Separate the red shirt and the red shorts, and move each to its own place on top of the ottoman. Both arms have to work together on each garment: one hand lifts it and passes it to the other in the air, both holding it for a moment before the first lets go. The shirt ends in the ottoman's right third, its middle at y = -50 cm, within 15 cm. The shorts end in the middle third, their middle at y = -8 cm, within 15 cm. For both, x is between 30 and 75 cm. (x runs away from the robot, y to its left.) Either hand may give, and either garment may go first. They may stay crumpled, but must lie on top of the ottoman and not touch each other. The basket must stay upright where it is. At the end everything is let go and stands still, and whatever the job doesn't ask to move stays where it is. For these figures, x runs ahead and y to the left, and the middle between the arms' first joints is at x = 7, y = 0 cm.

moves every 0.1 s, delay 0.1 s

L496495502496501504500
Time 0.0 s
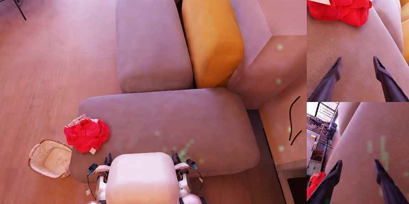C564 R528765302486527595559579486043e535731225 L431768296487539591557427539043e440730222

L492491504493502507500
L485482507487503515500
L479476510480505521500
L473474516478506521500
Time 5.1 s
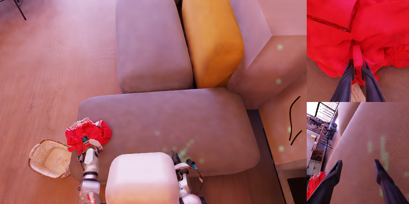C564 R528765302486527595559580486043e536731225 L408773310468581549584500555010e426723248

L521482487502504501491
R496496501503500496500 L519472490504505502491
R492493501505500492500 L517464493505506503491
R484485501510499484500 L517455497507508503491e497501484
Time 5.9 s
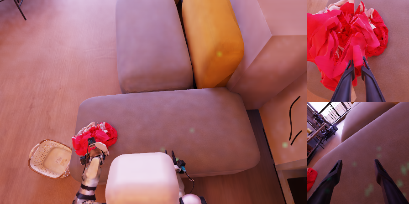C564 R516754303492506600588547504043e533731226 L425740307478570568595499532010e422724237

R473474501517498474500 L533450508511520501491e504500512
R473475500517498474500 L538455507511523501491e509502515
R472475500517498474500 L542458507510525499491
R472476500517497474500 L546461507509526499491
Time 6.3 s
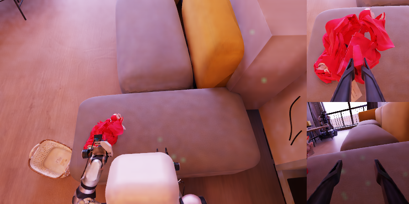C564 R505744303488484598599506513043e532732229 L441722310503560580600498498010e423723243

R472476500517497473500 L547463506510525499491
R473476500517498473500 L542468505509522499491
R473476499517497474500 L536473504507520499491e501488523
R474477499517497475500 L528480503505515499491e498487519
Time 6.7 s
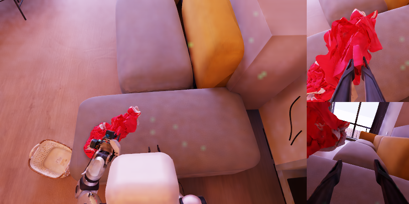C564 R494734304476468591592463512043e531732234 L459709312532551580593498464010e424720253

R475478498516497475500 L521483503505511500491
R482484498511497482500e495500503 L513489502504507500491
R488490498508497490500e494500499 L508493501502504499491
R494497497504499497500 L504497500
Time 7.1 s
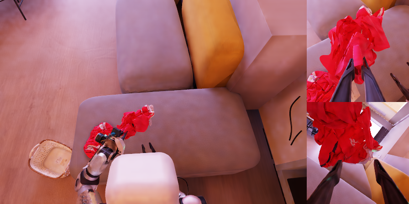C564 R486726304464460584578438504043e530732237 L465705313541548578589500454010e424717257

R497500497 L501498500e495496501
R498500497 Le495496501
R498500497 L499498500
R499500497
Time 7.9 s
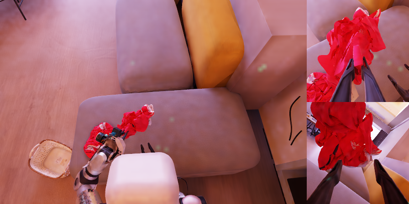C564 R486726303464459584578438504043e529732237 L466704313542547578588500453010e424716258

hold
hold
hold
hold
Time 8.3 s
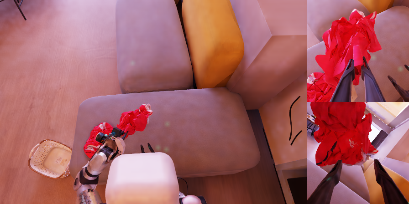C564 R486726303463459584578438504043e529732237 L466704313542547578588500453010e424716258

hold
hold
hold
hold
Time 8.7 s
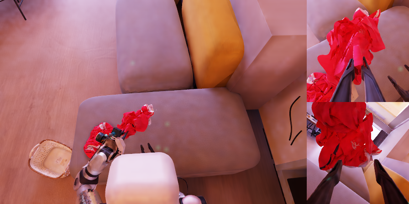C564 R486726303463459584578438504043e529732237 L466704313542547578588500453010e424716258

hold
hold
hold
hold
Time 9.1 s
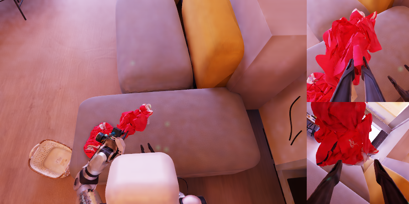C564 R486726303463459584578438504043e529732237 L466704313542547578588500453010e424716258

hold
hold
hold
hold
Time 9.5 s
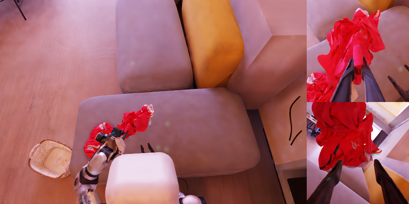C564 R486726303463459584578438504043e529732237 L466704313542547578588500453010e424716258

hold
hold
hold
hold
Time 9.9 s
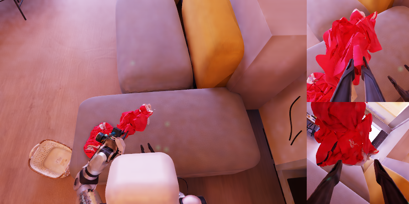C564 R486726303463459584578438504043e529732237 L466704313542547578588500453010e424716258

hold
hold
hold
hold
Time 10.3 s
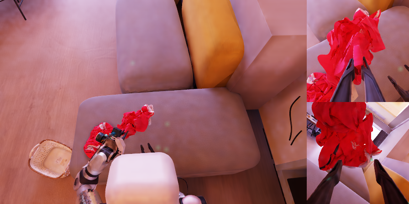C564 R486726303463459584578438504043e529732237 L466704313542547578588500453010e424716258

hold
hold
hold
hold
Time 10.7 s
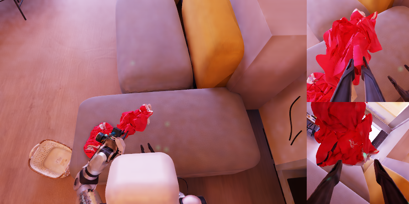C564 R486726303463459584578438504043e529732237 L466704313542547578588500453010e424716258

hold
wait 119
R498495507
R496489514499499499500
R493484522
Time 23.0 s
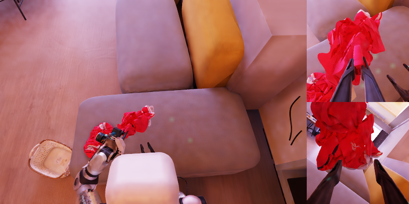C564 R485725306462461584578437505043e528732239 L466704313542547578588500453010e424716258

R492481527
R491483527
R491486524
R491488522
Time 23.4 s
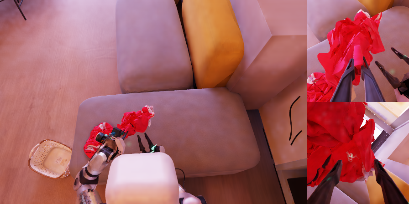C564 R481718316462460584577437505043e525731248 L466704313542547578588500453010e424716258

R491489522e497492526
R493492516e501493522
R496494510
R498497504500500500460
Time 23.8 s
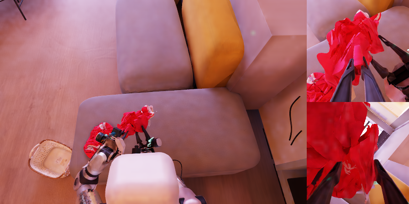C564 R478715323462460584577437505043e523728255 L466704313542547578588500453010e424716258

R499498501500500500460
R500499501500500500472
R500499501500500500483
R500499501500500500486
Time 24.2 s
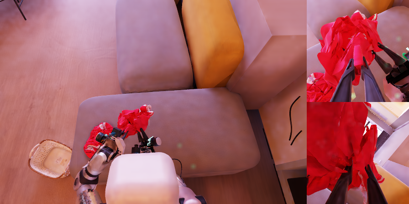C564 R478715323462460584577437505013e523728256 L466704313542547578588500453010e424716258

R500499501500500500488
R500500500500500500489
R500500500500500501489
R500500500500500500489
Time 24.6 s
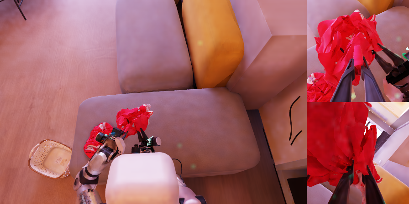C564 R478715323462460584578437506011e523728256 L466704313542547578588500453010e424716258

hold
hold
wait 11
L500500500500500500534
L500500500500500500534
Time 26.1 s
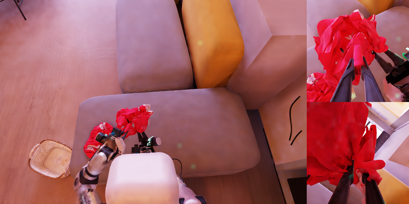C564 R478715323462460583577437505011e523728256 L466704313542547578588500453017e424716258

L500500500501500500526
L500500500501500500507
hold
hold
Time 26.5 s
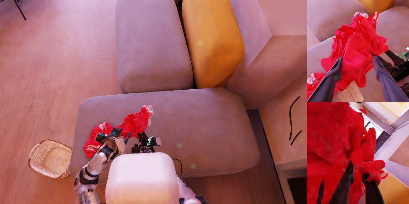C564 R478715323462460583577437505011e523728256 L466704313542547578588500453042e424716258

hold
hold
hold
hold
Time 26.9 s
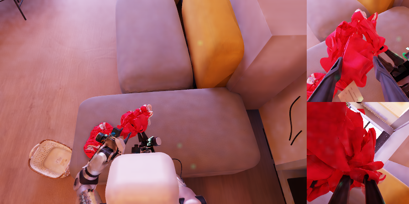C564 R478715323462460583577437505011e523728256 L466704313542547578588500453042e423716258

hold
L493497495
L486495490
R505500501500502500490 L471498481499498500500
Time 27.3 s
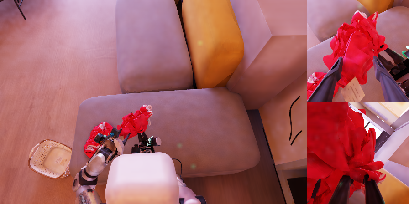C564 R478715323462460583577437505011e524728256 L463703311542546578588500453042e420716254

R509500501499503500490 L460502474499496500500
R519501502498506498490 L462524480496484501500e475499458
R526501502497508497490e519503497 L469544487494473502500e489505460
R537502503496512496490e524503495 L473555490492472502500
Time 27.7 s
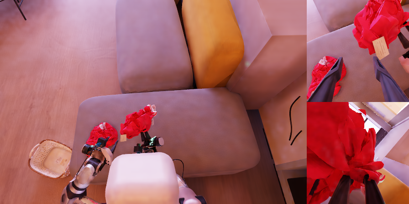C564 R485715324468463587576436500011e528729254 L447712303522550584597500474042e414717241

R544502503495514495490 L475557492492472501500
R554503504494516494490 L477560496491473500500
R560503505494519493490 L480560500490475499500e534523483
R563504506493520492490 L482560506489479498500e539522494
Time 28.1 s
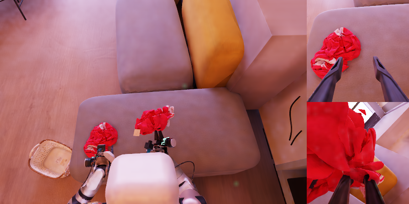C564 R507715327488472595569429488011e538729252 L437736301488560579599501514042e420723232

R563504506493519493490 L485559510488482496500
R563506506493519493490 L486555514488483497500
R563509506492519493490 L488552517489484496500
R563512507491519493490 L492536513492488497500e527505521
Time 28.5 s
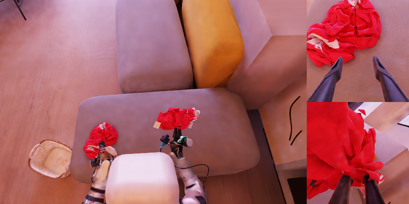C564 R534717330514482597556420478011e547728250 L431761306474573563592501538042e432728235

R563513508491518493490 L495521508495493498500e522503514
R562514508490517494490 L499510504498496498500
R562515509490517494490 L500502502
R560518509490516494490
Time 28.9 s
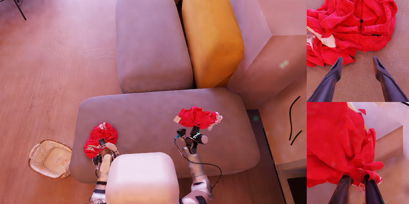C564 R560724334538494592542412477011e552724253 L430766309471576558590501544042e438729240

R559520508490515494490
R554523504490514495490
R549526500490513496490
R539527493491511497490
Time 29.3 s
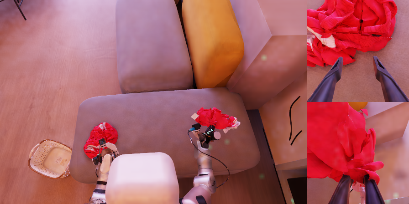C564 R583735336556504583531406484011e554720259 L430766309471576558590500544042e439729240

R531527487491510497490
R520528479492507497490 Le506501499
R512528474493505498490 Le506501499
R505528468493504498490
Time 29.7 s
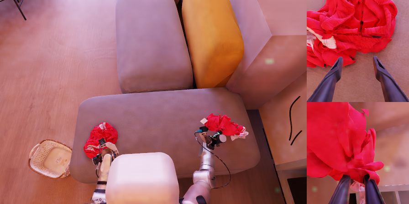C564 R593745329566509575524404491011e554719261 L430766309471576558590500544042e439729240

R500525465494503499490
R498523467494502500490
R498517472496502500490
R498510480498501499490
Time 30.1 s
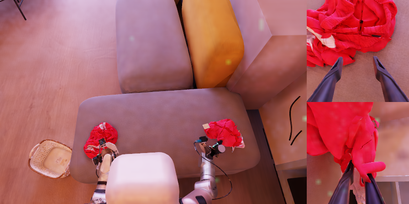C564 R593753317568513572523403496011e555723252 L430766309471576558590500545042e440729240

R499508484498501499490
R499505491
R500503495
R500501498
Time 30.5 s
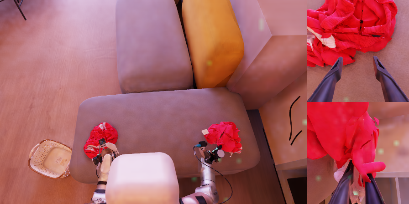C564 R592755313569514571522403497011e555724248 L430766309471576558590500544042e440729240

hold
hold
hold
R500505498496500503490
R499510498494500506490
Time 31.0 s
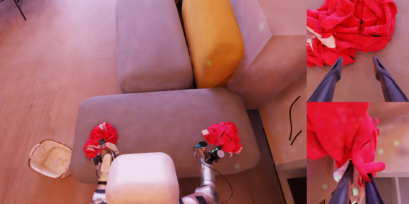C564 R592756312569517571524403500011e556724247 L430766309471576558590500544042e440729240

R498515498491500509490
R497520497488500512490
R498520497487500513533
R498519498487500513533
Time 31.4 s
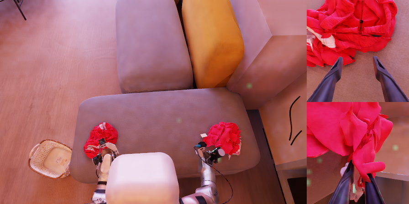C564 R591765311564540566540410516018e556724247 L430766309471576558590500544042e440729240

R499514499491501510524
R499509499494501507505
R499505500497500503500
hold
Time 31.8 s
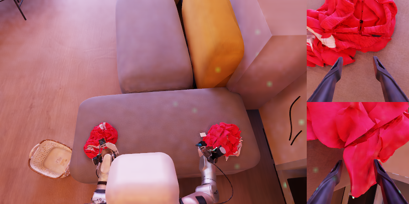C564 R590769310560553560549417525042e556724248 L430766309471576558590500544042e440729241

R494501495497499503500 L502506508
R488503489493499507500 L505511516
R478506477486500514500 L507515522500501499500
R469507469481500519500 L507520524
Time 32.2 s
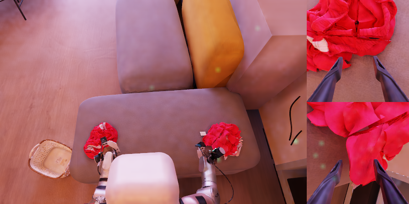C564 R585770305552567553559427534042e557724242 L431771314471577557590501544042e442728247

R465487476498495511500 L503519516
R464468485516491503500 L501515508
R473474489514493501500 L500511503
R484484493508495501500 L500507501
